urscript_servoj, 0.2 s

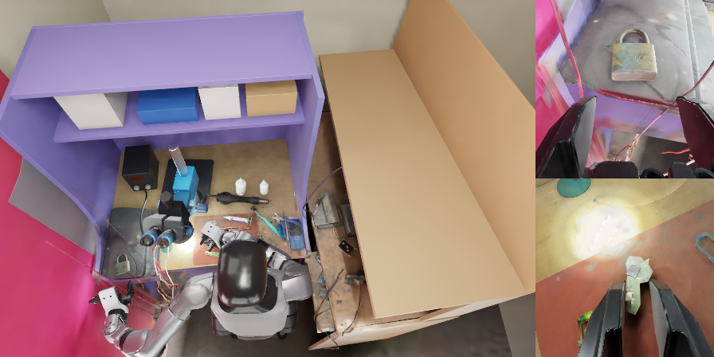R joints -44 9 49 14 25 53 4, 227 177 22, 22 72 -66, 92 -37 -9, 16. L joints 54 48 21 28 -74 -28 -44, 53 449 64, 87 23 -44, 26 -97 1, 57. Camera -181 -48 1204, 50 -1 -87, -1 -100 0
servoj([-0.7700, 0.1605, 0.8528, 0.2517, 0.4345, 0.9256, 0.0633]) # right
rq_move(203) # right
servoj([0.9390, 0.8335, 0.3679, 0.4949, -1.2890, -0.4915, -0.7667]) # left
rq_move(76) # left

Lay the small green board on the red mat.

servoj([-0.7899, 0.1866, 0.8590, 0.3209, 0.4182, 0.8782, 0.0706]) # right
rq_move(217) # right
rq_move(74) # left
